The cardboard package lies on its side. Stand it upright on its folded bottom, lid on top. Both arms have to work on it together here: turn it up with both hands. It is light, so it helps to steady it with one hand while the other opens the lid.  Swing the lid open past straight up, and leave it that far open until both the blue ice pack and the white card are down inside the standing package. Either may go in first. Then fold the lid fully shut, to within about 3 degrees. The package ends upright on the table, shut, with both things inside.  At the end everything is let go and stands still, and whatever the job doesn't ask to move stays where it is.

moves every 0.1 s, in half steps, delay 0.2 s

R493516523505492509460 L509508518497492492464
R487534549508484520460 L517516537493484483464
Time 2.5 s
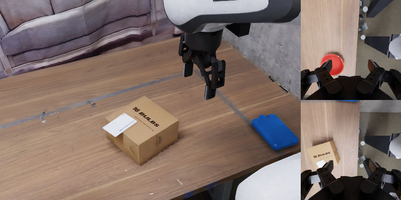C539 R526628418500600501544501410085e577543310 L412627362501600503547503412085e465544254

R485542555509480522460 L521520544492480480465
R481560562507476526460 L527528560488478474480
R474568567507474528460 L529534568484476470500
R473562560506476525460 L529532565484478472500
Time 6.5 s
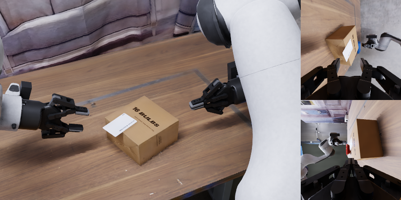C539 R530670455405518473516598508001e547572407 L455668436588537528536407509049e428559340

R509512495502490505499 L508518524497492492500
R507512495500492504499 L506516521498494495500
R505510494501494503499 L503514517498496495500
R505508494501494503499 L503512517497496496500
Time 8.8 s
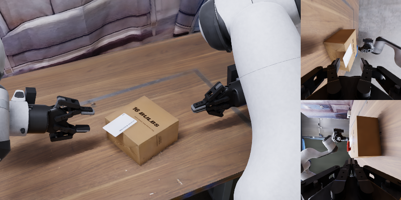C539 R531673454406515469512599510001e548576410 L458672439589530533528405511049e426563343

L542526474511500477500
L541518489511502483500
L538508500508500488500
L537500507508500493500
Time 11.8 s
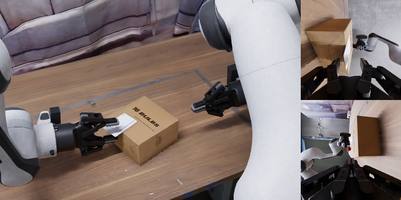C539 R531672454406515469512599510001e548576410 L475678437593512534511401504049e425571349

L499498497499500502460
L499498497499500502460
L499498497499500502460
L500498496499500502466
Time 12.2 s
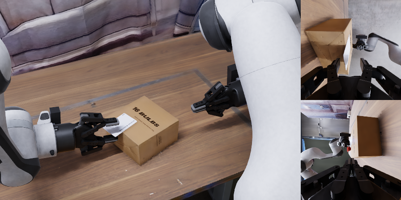C539 R531672454406515469512599510001e548576410 L475678437593512534511401504034e425571349

L500498496499500502482
L500498496499500502491
hold
hold
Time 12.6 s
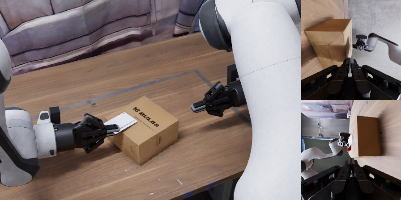C539 R531672454406515469512599510001e548576410 L475677437593512534511401504003e425571349

hold
hold
hold
hold
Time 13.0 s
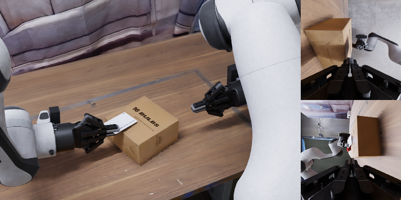C539 R531672454406515469512599510001e548576410 L475677437593512534511401504003e425570349

hold
hold
hold
hold
hold
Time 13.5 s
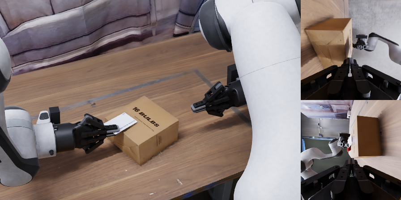C539 R531672454406515469512599510001e548576410 L475677436593513534512401504003e425570348

R495504493 L489478517496500503497
R489508486 L477456533493500505497
R486510482 L470442543492500507497
R483510481 L464446560489500514497
R482510478 L465460572483502521497
R483510481 L470478572480504523497
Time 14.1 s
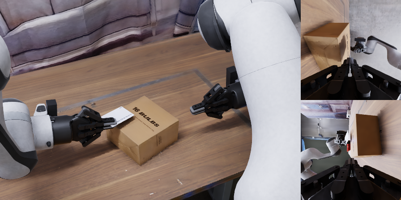C539 R530674452406515469513599509001e547575410 L472671442592516536514401508003e427567347

R482512478504498502499 L474492581475506528497
R480514477505498503499 L476506586472506531497
R483512481506498505499 L482512569477504524497
R480512477506498505499 L491524569474504525497
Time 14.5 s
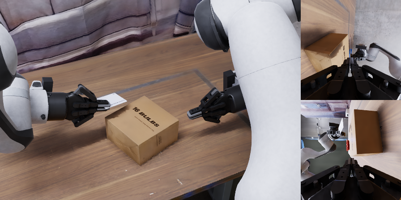C539 R527675449407515468514599507001e546575409 L467666453589532534526406520003e430565346

R478514476506498505499 L498538568471504528497
R477516473507498503499 L510554567466504533497
R475518470507498503499 L520562570465504536497
R473518469507498503499 L531570564465502536497
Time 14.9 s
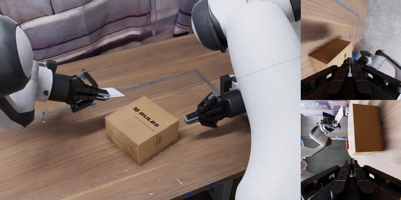C539 R525677446407515467513599507001e544575408 L467666461583548529538414533003e436566349

R471516468507498503499 L538574559464502538497
R468518474506498505499 L540578555464502538497
R468516478506500505499 L537576551465502536497
R476512486506500505499 L521564544475502528497
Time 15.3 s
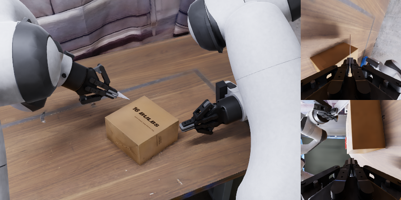C539 R521680441407515466514599508001e543574408 L474672468573566518552430548003e443571354

R477512493507502503499 L514562540479502525497
R478510500507502503499 L508560535480502523497
R477510502507504503499 L504558529478504523497
R476508504506504505499 L506552525480504519497
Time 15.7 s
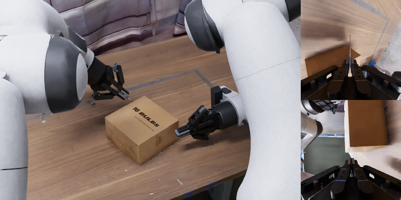C539 R519682438408516465514599508001e541574407 L480677473563577511560443556003e450578358

R478506509506504505499 L505544513485504513497
R479504516506504505499 L500538504489504508497
R479502521506504505499 L497534492492506507497
R481502520506502505499 L492528489493506505497
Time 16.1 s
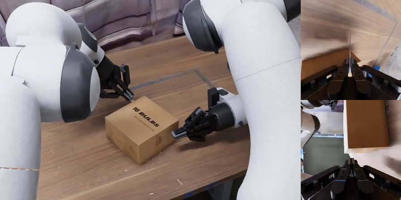C539 R516683438408515465514599508001e541574407 L483680475558581506563450559003e453583360

R482502523505502504499 L494526486493504505497
R481502526505502503499 L495526482493504505497
R482502529505502503499 L496526480493504505497
R483500525 L494524481495504506497
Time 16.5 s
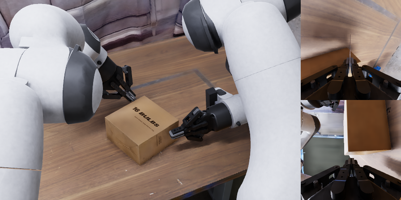C539 R515683439407515466513599509001e540574407 L485680475558581506563450559003e454583361

R487500523 L490524484496504505497
R490500520 L487522485496504505497
R490500520 L487522485496504505497
R490500520 L487522485496504505497
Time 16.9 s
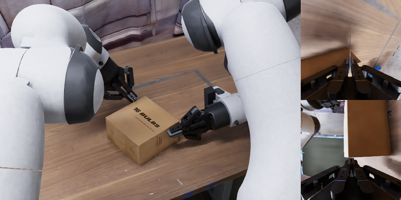C539 R514683439407516466513599510001e540574407 L485680474558581505564451559003e454583361

R490500520 L487520485496504505497
R491500518 L493516488
R492500516 L498512490
R495502515 L503510493
R496500513 L506508492
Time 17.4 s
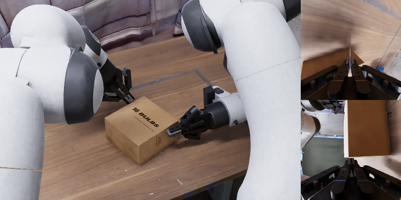C539 R513683440407516466513599510001e540574407 L483682474556583504566453559003e454583361

R496500513 L508508493
R497500512 L510508494
R497500512 L511508492
R497500512 L512508493
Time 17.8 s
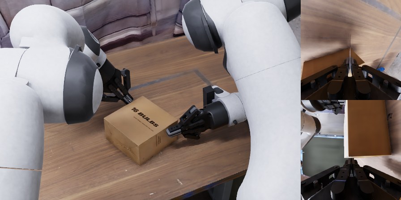C539 R513683440407515466512599510001e541574407 L482682474556583504566453559003e454583361

R497500510 L512508493
R497500510 L512508493
R497500510 L512508493
R497500510 L512508493
R497500510 L512508493
R497500510 L512508493
R497500510 L512508493
R497500510 L512508493
R497488510 L510494494
R498474508 L510480494
R498460508509500491499 L508466493505500489497
R497446505518500482499 L509454491512500479497
R494434499527500473499 L508442488522500468497
R491426487530498466499 L515434483531500459497
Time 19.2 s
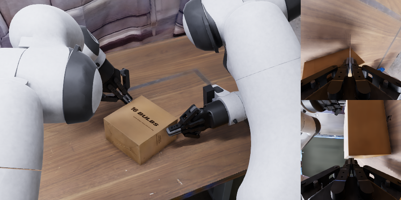C539 R513683442407517467514598512001e541572406 L481682474556583505566453559003e453583360

R486424473533498465499 L516434477533500456497
R483428465533498465499 L516434472534500457497
R483436463533498465499 L518438471534500457497
R485442462532498467499 L518440471536500458497
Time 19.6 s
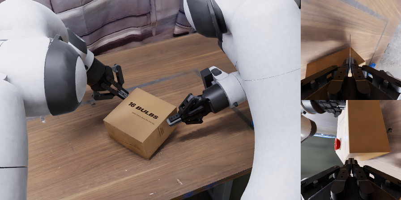C539 R513675444414541471533590529001e541558392 L479676474569571516555434551003e447578358

R484448464534498467499 L520446472535500459497
R484452464534498467499 L518448471535500459497
R486456464534496467499 L518450471535500459497
R484458464535496470499 L518452471536500458497
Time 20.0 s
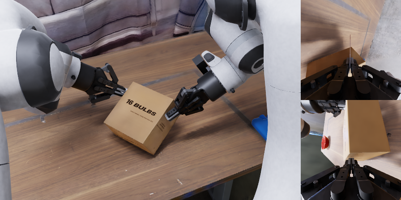C539 R512670443423560478548577542001e546546376 L478672472579556526543419540003e441575355

R485466466535496470499 L518458473536502458497
R484474468534494472499 L517464475537502460497
R481484471533494474499 L519474480536502462497
R482490473531492473499 L520486487534502463497
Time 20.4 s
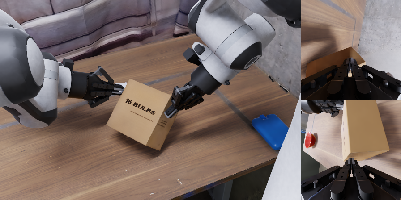C539 R512666441437578492562556555001e559538360 L476668470587534535526407525003e433575354

R482498478528492474499 L524494492533502465497
R485500481526492475499 L525500494530502466497
R480502481519492483499 L519500494524500474497
R476500482513492491499 L512498493518502482497
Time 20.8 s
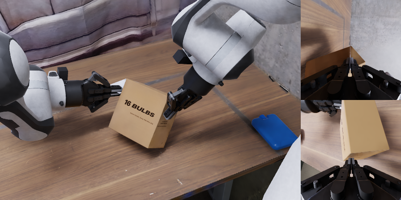C539 R511667439449586503569539561001e566537353 L476668468591517538513402512003e428577354

R470500479508492497499 L507498490512502488497
R468502478505492498499 L502502487511500492497
R464504474504494500499 L496504480510500494497
R461506470503494499499 L492508476509500495497
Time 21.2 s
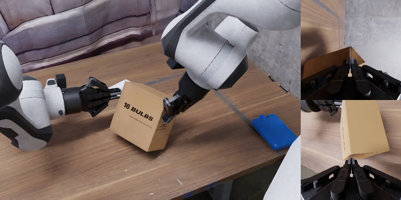C539 R510668437452588506570534563001e567537352 L475668466592510539507401509003e425580355

R457506466503492499499 L486510469507500495497
R456506463503492499499 L483510465506500496497
R454506462502494501499 L481512462505500498497
R455506460502494501499 L480512459507502499497
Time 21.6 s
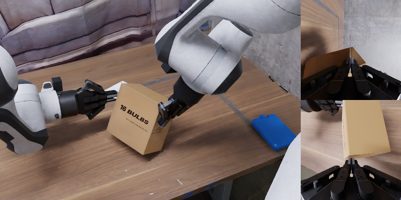C539 R507669434453588506570533563001e566537352 L473669464592508539505400508003e424580355

R455510460503494499499 L477514456506502501497
R456512458503492499499 L474516452506502501497
R457516459503492499499 L477516451505504503497
R462518464503492499499 L481514453505504503497
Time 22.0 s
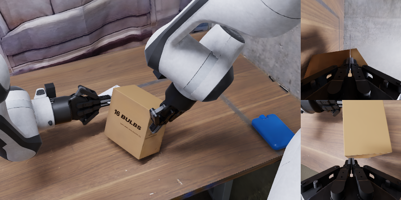C539 R501670429452588507570534562001e565536352 L468671461591506540503400507003e421580354

R470518470505490498499 L485512457505504503497
R479516479506488496499 L492506465505504503497
R484518483504488495499 L495502469505506503497
R483518485504488495499 L496502471505506503497
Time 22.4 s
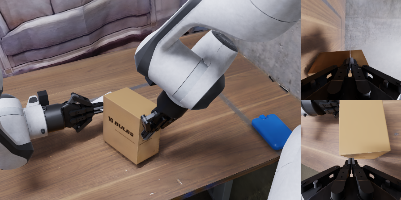C539 R496671425451587507571535561001e563536352 L464674457591506541503400507003e419580353

R483520485504488495499 L496502471505506503497
R483520485504486495499 L494502471505504503497
R482520487504486495499 L493502472505504503497
R485518490504486495499 L496500476506504501497
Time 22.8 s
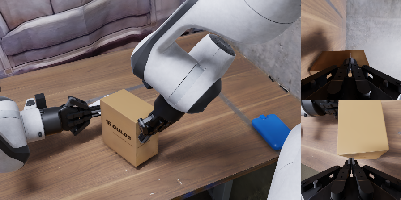C539 R494672422451587507571535561001e562536352 L462676454591506540504400508003e418580352

R489516495504486495499 L499496479508504502497
R492512498504488495499 L502494483508504502497
R493512501506488496499 L503492486508504502497
R493510501506488496499 L504492487505504503497
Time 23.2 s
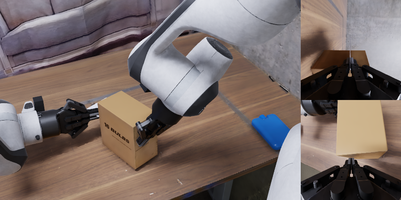C539 R494673421451587506571535561001e561536352 L461676453591506540504400508003e417580352

R493510501506488496499 L504492487505504503497
R493510501504488495499 L504492487505504503497
R493510501504488495499 L504492487505504503497
R493510501504488495499 L504492487505504503497
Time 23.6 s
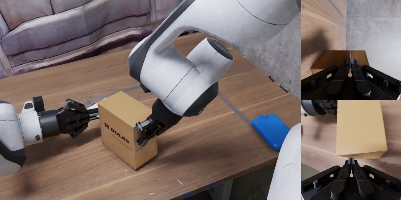C539 R494673421451587507571535561001e561536352 L461676453591506540504400507003e417580352

R493510501504488495499 L504492487505504503497
R493510501504488495499 L504492487505504503497
R493510501504488495499 L504492487505504503497
R493510501504488495499 L504492487505504503497
R503508490504488495499 L495490497505504503497
R512508479504488495499 L486490506505504503497
R522506468504488495499 L477488515505504503497
R530504457504488495499 L469486527506502501497
R541494471492484507499 L449484513502502501497
R551486487479480516499 L431486495497502501497
R562478506467478526499 L417486480495502502497
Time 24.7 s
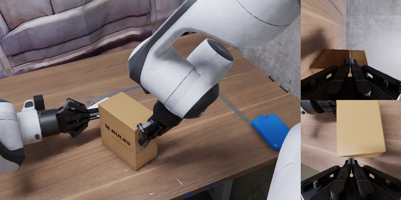C539 R495673420452588508571533562001e563536352 L461675453593506537504400507003e417580352

R568476520461480530499 L409484467494502504497
R566476525461480530499 L409478463494502504497
R560482527462476528499 L413474460493502505497
R560494527462472524499 L419470456493502505497
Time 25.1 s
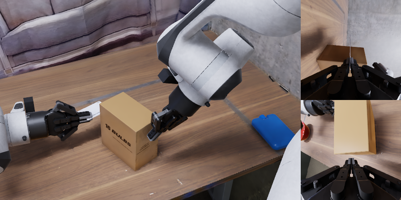C539 R502667424438578491561555557001e567537353 L452676447594508534505401511003e414580350

R562508528462470519499 L423470454492502507497
R567518530461470517499 L426470451490504506497
R568524533461470517499 L430470448490502506497
R559526535460470518499 L458464449493502505497
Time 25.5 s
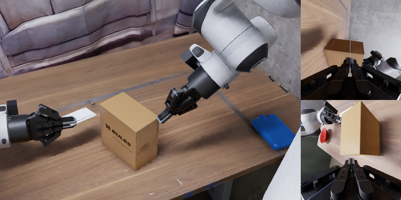C539 R508659430426562473545575548001e561539361 L443674439595511529507401516003e412577347

R548524539461474521499 L485462448
R526526539460474523499 L517458451
R506528538461476526499 L537458456
R483528539460476527499 L549458459502496505497
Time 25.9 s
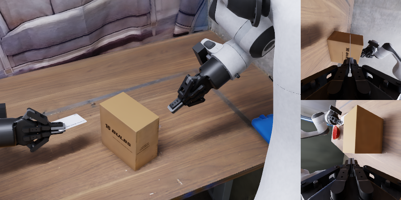C539 R514657438423546456532588536001e547548379 L441671431596512526507402520003e412572343

R469528541460476527499 L553460464505494507497
R457526543460476527499 L552462472507492508497
R454524544462478524499 L545466480507490508497
R465522536466482519499 L531470491508488506497
